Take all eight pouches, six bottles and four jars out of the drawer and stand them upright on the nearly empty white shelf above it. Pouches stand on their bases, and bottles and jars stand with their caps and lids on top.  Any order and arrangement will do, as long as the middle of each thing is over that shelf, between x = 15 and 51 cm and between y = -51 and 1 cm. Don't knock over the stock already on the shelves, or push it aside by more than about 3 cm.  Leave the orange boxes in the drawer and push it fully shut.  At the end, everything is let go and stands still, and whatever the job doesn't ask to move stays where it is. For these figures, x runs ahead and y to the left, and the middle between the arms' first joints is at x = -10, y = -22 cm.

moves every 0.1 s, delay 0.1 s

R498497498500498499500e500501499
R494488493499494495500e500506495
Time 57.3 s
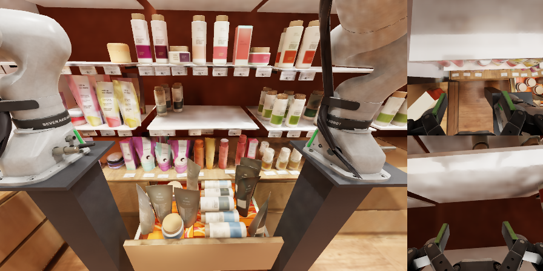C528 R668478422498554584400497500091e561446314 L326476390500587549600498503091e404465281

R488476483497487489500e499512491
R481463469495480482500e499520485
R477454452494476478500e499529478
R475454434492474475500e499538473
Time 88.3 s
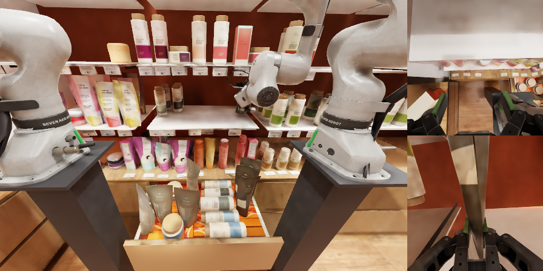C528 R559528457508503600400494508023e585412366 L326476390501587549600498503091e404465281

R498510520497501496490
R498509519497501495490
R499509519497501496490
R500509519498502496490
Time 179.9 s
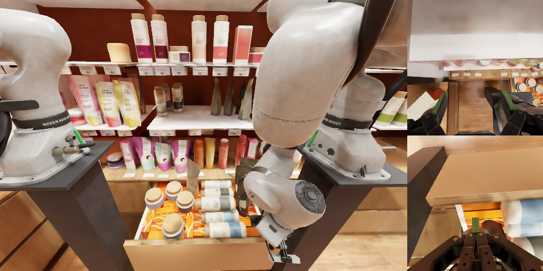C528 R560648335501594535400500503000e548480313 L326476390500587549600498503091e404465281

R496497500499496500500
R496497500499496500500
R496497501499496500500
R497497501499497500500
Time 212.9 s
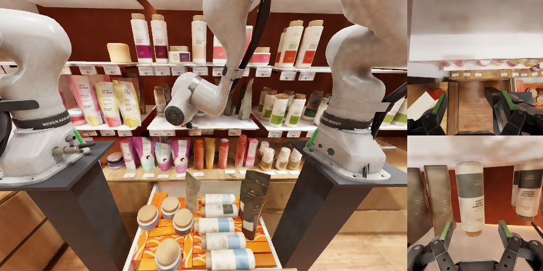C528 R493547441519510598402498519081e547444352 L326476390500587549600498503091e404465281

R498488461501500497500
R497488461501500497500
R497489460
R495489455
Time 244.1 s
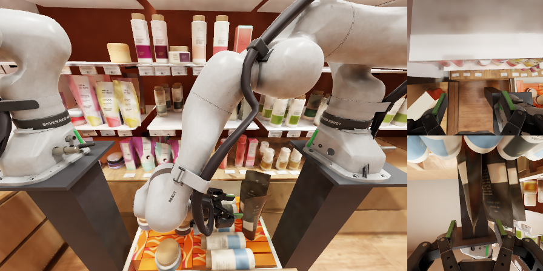C528 R534619336594529517483498598068e537504341 L326476390501587549600498503091e404465281

hold
hold
R501498500
R501498500
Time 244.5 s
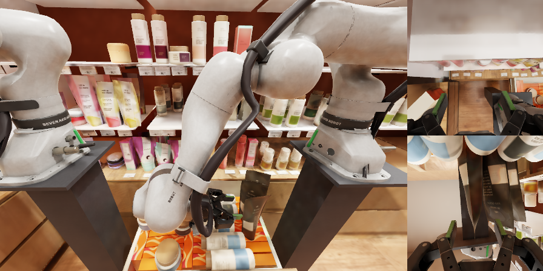C528 R534620336594529517483498599068e537504341 L326476390501587549600498503091e404465281

R501498500
R501498500
R500498500
hold
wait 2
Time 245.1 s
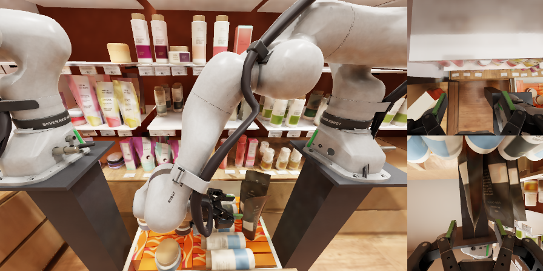C528 R534619336594529517483498599068e537504341 L326476390500587549600498503091e404465281

hold
R515500502
R530500503500501500500
R529500504
R535497505
R533492505500501502500
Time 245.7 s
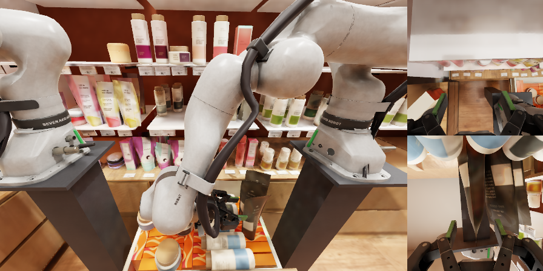C528 R540622337595527516484499599068e537502341 L326476390500587549600498503091e404465281

R532489504
R524487504500501502500
R522486504
R519488504
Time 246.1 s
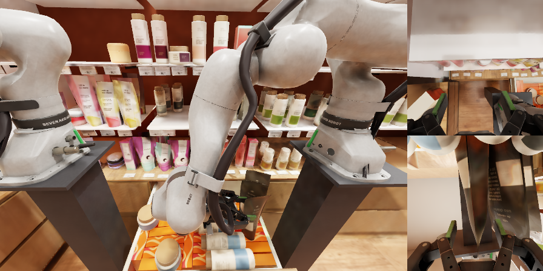C528 R547621337595527515485498599068e536498341 L326476390500587549600498503091e404465281

R519490504499501502500
R518491504
R517492504
R515492504
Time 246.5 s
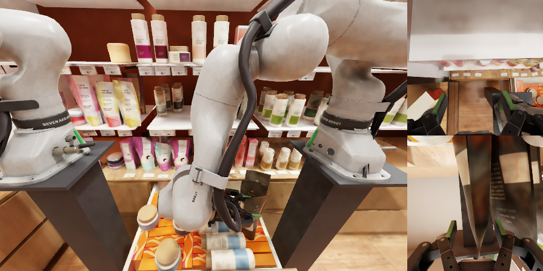C528 R552621338595527515485498599068e536495342 L326476390500587549600498503091e404465281

R514492503500501503500
R514491503500501503500
R511491503
R508491503
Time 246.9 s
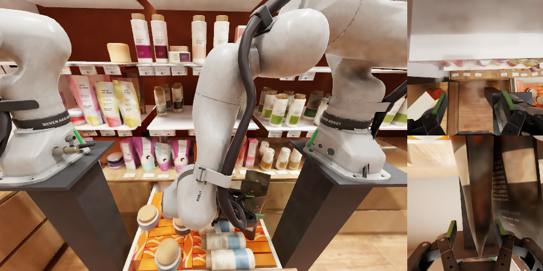C528 R554621338595527514486498599068e536494342 L326476390500587549600498503091e404465281

R506491503
R505492502
R504492502
R504492502
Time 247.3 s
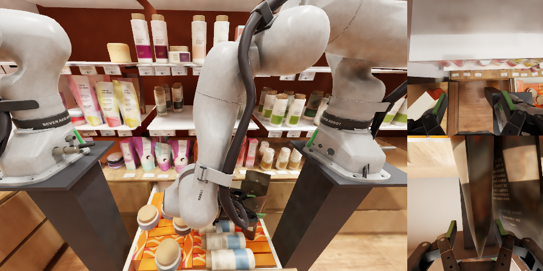C528 R555621338595528514486498599068e536492342 L326476390500587549600498503091e404465281

R505491503
R508492503
R510495503
R510499503
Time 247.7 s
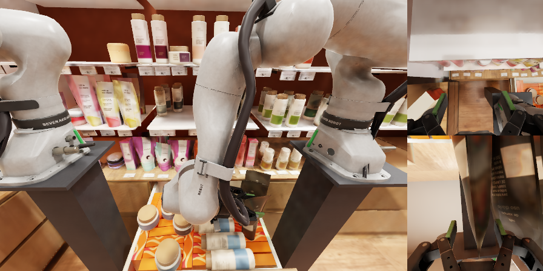C528 R554619338594530513487498599068e535489342 L326476390500587549600498503091e404465281

R507502502
R503503501
R500503500
R498503500
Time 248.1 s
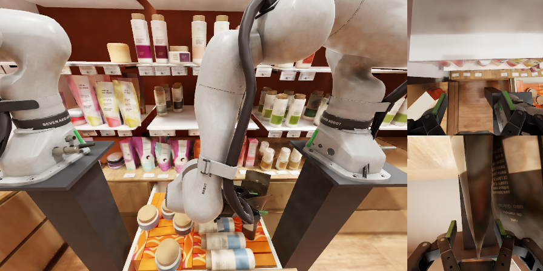C528 R556618338595529513487498599068e535488342 L326476390500587549600498503091e404465281

R498503500
R498503500
R498503500
R498503500
R498503500
R498503500
R499503500
R500502501
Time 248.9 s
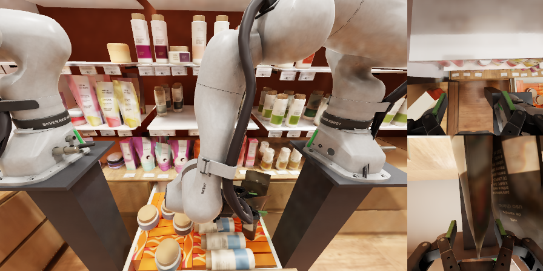C528 R556619338595530513487498599068e535488342 L326476390500587549600498503091e404465281

hold
hold
hold
hold
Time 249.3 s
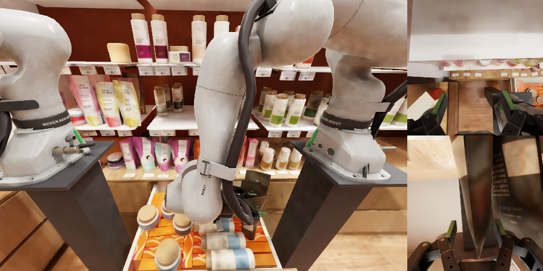C528 R556620338595530513487498599068e535489342 L326476390500587549600498503091e404465281

R500498501499500499460
R500498501499500499460
R500498501499500499460
R500499501499500500460
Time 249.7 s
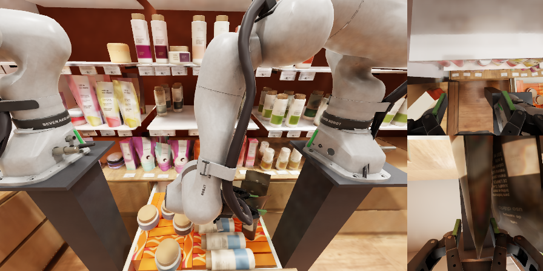C528 R556619338595529513487498599038e535489342 L326476390500587549600498503091e404465281

R500499500499500500463
R500500500500499500472
R500500500500499500477
R500500500500499500477
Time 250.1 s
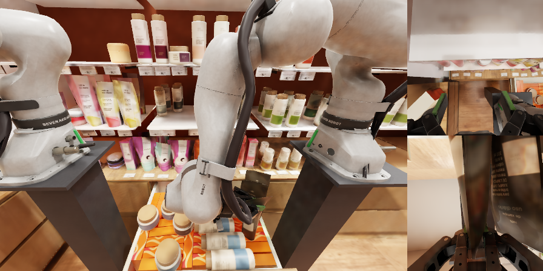C528 R556619338595529513487499599023e535488342 L326476390500587549600498503091e404465281

R500500500500499500478
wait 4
R500491500
R500482500
R494465499
R488449499
R479431498
R474420498
R472415501500499500490
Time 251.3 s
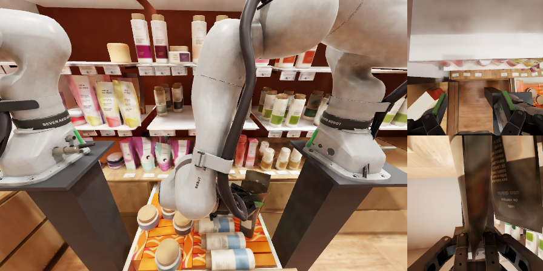C528 R550608337595528514486499599023e536481342 L326476390500587549600498503091e404465281

R472415504499498500490
R476417515497493499490
R481420526494489497490
R488426539491484495490
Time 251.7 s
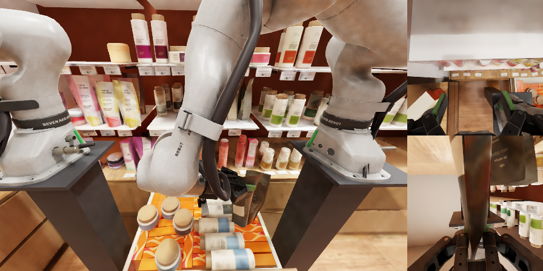C528 R539586338594528518480502598023e538468343 L326476390500587549600498503091e404465281

R493430546489482493490
R496433551488480493490
R497434551488479493490
R497433551488478493490e524446508
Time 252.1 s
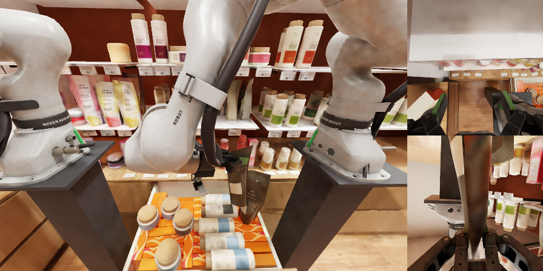C528 R535569352591524534462516591023e541458344 L326476390500587549600498503091e404465281

R497432550487478493490
R497431550487477493490
R498431551487477493490
R499431552487477493490
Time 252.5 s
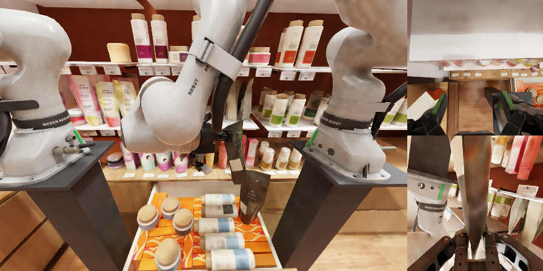C528 R530553366583523551444531577023e547446346 L326476390500587549600498503091e404465281

R499432552487478493490
R506437553488480494490
R512444553489481494490
R519460546492486497490
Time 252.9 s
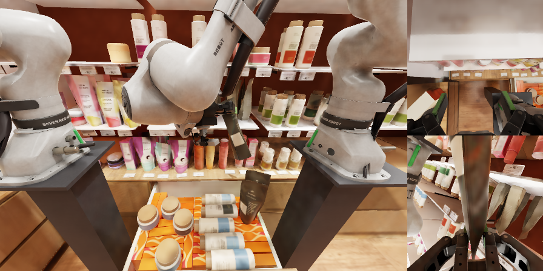C528 R528536380573523564434544560023e555434349 L326476390500587549600498503091e404465281

R523476536494491499490
R523487527496494500490
R519492521497495500490
R515494518498496501490
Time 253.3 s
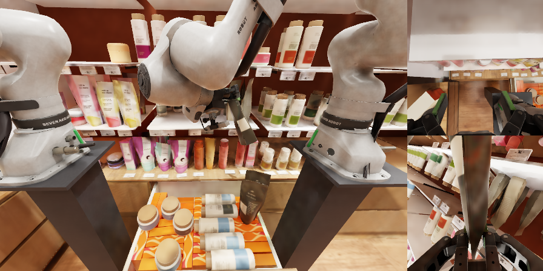C528 R533531388570525567432548555023e562427352 L326476390500587549600498503091e404465281

R513494516498496501490
R511492516498496502490
R511491516498496502490
R511491516498497502490
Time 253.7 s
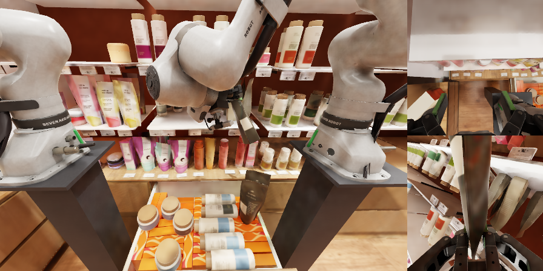C528 R535532390570524568431549553023e563425353 L326476390500587549600498503091e404465281

R510491514498497502490
R508491512498497502490
R507491510498497502490
R505492508498497502490
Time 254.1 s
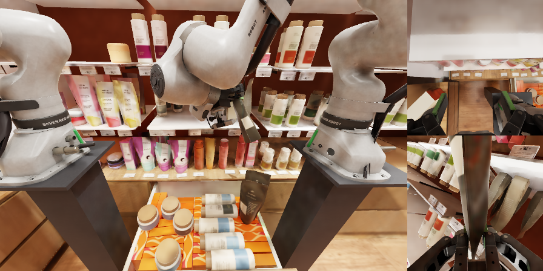C528 R536531392569525568431549553023e565424354 L326476390500587549600498503091e404465281

R505492508498497502490
R505492508499498502490
R505492508499498501490
R505492507
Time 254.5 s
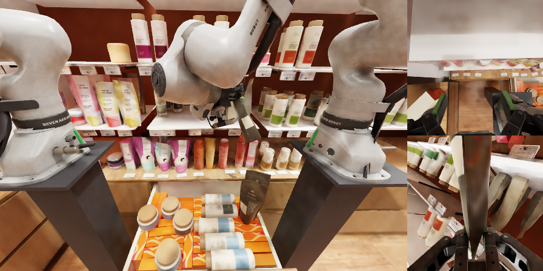C528 R537531393569525568430549552023e566423354 L326476390500587549600498503091e404465281

R503494505
R502496502
hold
hold
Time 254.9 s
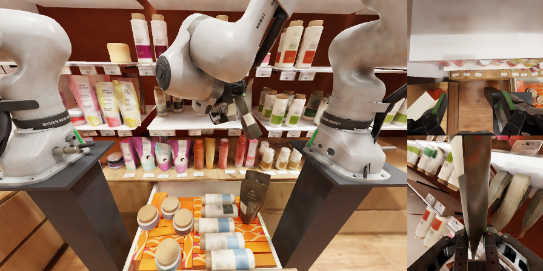C528 R538529394568527569429549551023e568421355 L326476390500587549600498503091e404465281

R498502499
R498503499
R498502499
R498502499
R498502499
R498502499
R498502499
R498502499
R498502499
R498502499
R498501500
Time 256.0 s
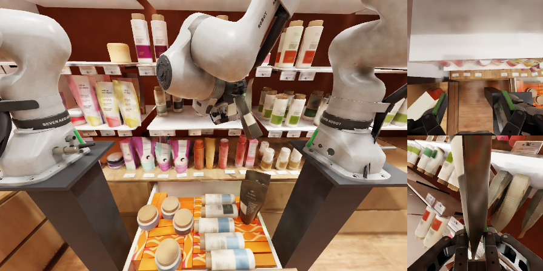C528 R538529394568527569429549551023e569421355 L326476390500587549600498503091e404465281

R497500500
R498499500
hold
hold
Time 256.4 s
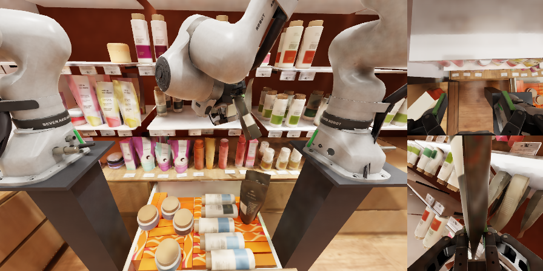C528 R537530394568527569429549551023e568422355 L326476390500587549600498503091e404465281

R501498500
R502498500
R502498500
R513499510
R524501520
R526501522
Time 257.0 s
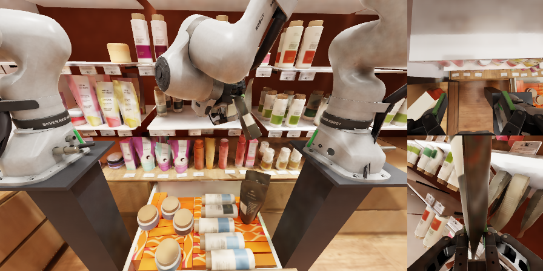C528 R538530395568525569430549551023e568422355 L326476390500587549600498503091e404465281

R531501530
R532501535498499503490
R533499537498499504490
R534497538502499510490
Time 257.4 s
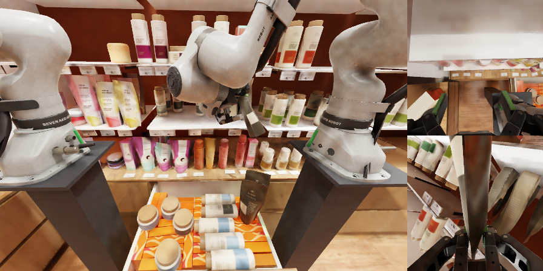C528 R545531404569522569431550552023e570421357 L326476390500587549600498503091e404465281

R535496537506499514490
R533496533510498520490
R532496528513498523490
R529497523514497523490
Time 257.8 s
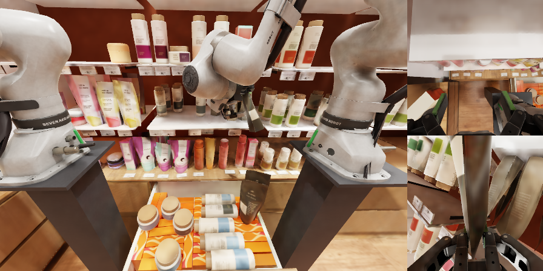C528 R552530416566522572426536557023e575417360 L326476390500587549600498503091e404465281

R526497519512498522490
R523498516510498519490
R518499510506499515490
R516501508504499513490
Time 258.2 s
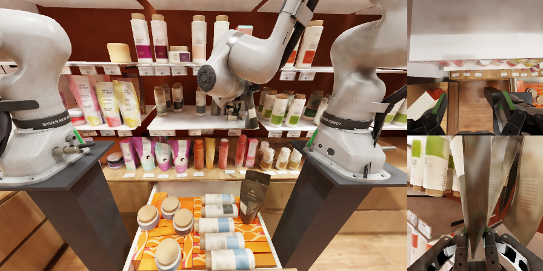C528 R557529421561521577421516559023e580415361 L326476390500587549600498503091e404465281

R514503507502499512490
R513504508502499512490
R514504508501499512490
R515503508501499512490
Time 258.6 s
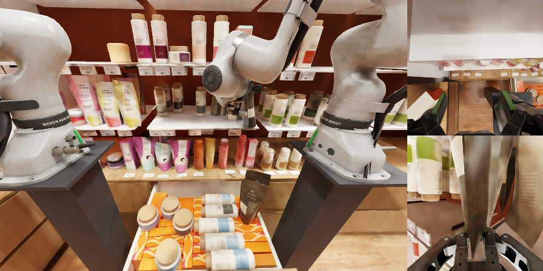C528 R558530423558522578419508558023e582414361 L326476390500587549600498503091e404465281

R515503507501499512490
R514502505500500510490
R512502502499500508490
R510501500499500507490
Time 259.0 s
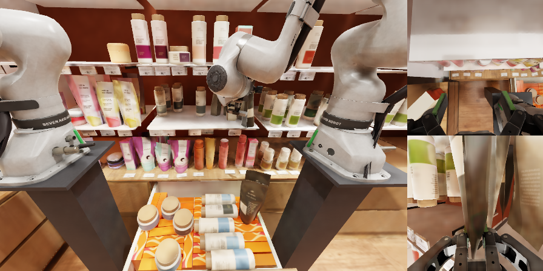C528 R560530426557523579419502558023e583413362 L326476390500587549600498503091e404465281

R508501499499500506490
R508501499498499506490
R508501499498499506490
R508500499498499505490
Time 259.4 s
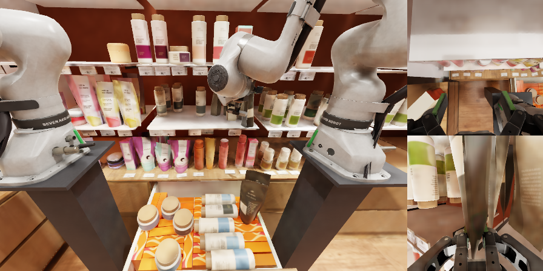C528 R560531426556524579419500558023e584413362 L326476390500587549600498503091e404465281

R506500499498500504490
R504499500
hold
hold
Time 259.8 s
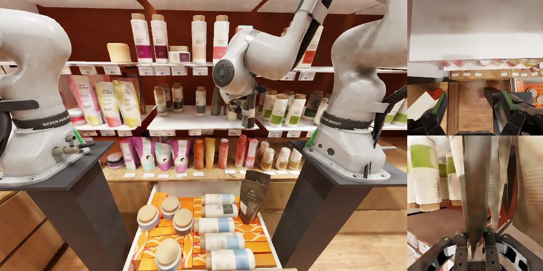C528 R562530425555527579418498558023e588411362 L326476390500587549600498503091e404465281

R497500501
R497501500
R497501500
R497501500
R497501500
R497501500
R497501500
R498501500
R498502500
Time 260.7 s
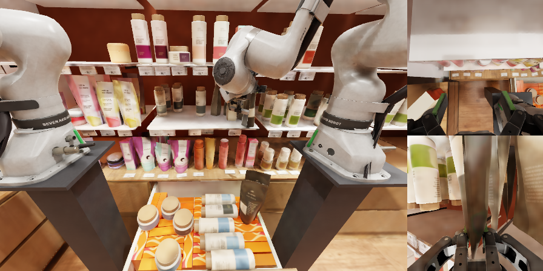C528 R562530425555528579418498558023e589411362 L326476390500587549600498503091e404465281

R499502500
hold
hold
hold
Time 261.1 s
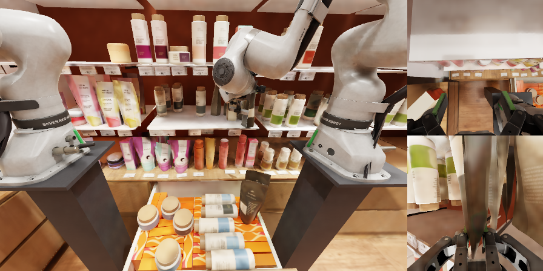C528 R562531425555527579418498558023e588411362 L326476390500587549600498503091e404465281

hold
hold
hold
hold
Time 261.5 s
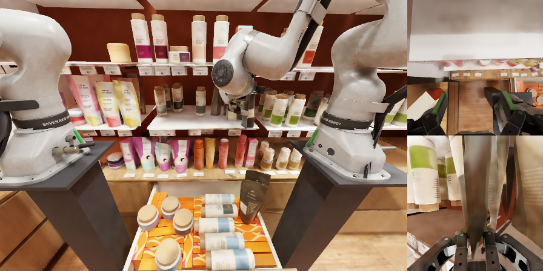C528 R562531425555527579418499558023e587411362 L326476390500587549600498503091e404465281

R503497502
R506496505
R507495507
R509496508
R510498509
R511499510
R511500508
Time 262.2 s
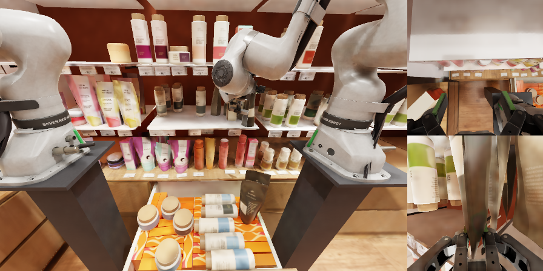C528 R563530427556526579419499558023e588411363 L326476390500587549600498503091e404465281

R509500506
R507501503
R506501502
R505501502
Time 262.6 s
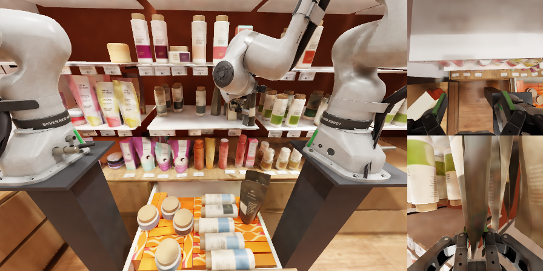C528 R564530428556525579419499559023e588411363 L326476390500587549600498503091e404465281

R505501502
R505501501
R504500501
R503499500
R502499499
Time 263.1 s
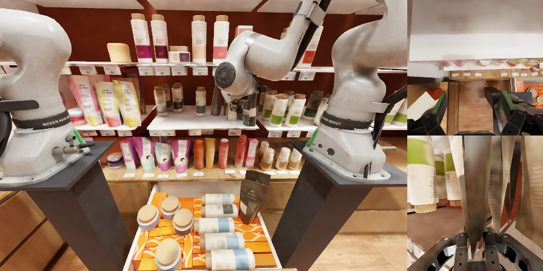C528 R565531429556526579419499558023e588411363 L326476390500587549600498503091e404465281

R502499499
hold
hold
hold
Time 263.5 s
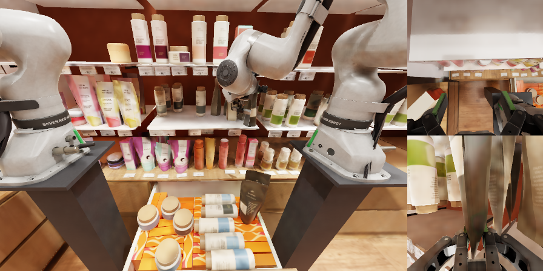C528 R565531429555527579418499558023e590411363 L326476390500587549600498503091e404465281

R498499500
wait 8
R499503500
R499507500
R499508500501500499525
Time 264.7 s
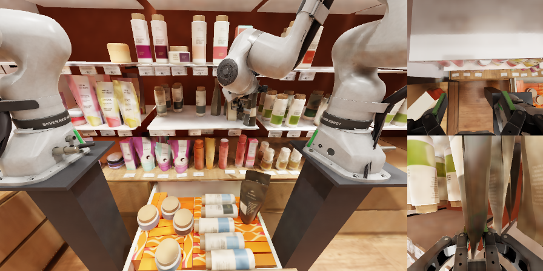C528 R565531429555528579418498558023e590410363 L326476390500587549600498503091e404465281

R499508500501500499525
R499508500501500499525
R499508500501500499517
R500508500501500499505
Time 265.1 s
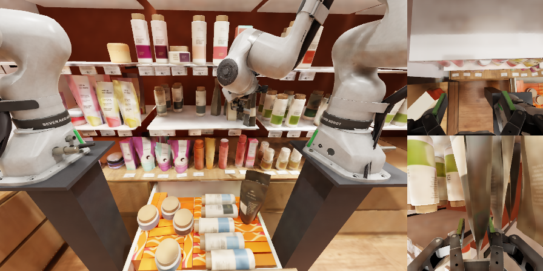C528 R565531429555527579418498558047e590411363 L326476390500587549600498503091e404465281

R500508500
R499507500
R499505500
R498503499
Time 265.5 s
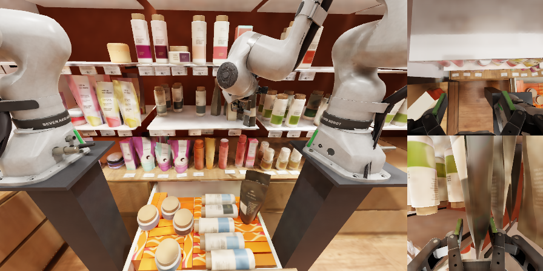C528 R565532429556526579419499558047e588411363 L326476390500587549600498503091e404465281

R498501499
hold
hold
R492496487
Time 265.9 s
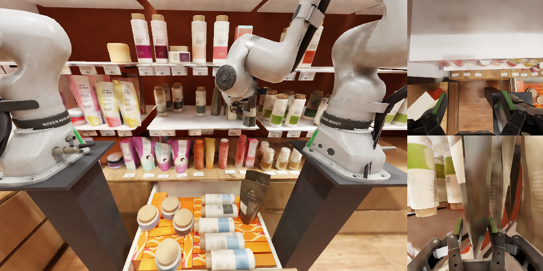C528 R565533429556526579418499558047e586412363 L326476390500587549600498503091e404465281

R484493475
R483492471
R482492464
R482493461499503499500
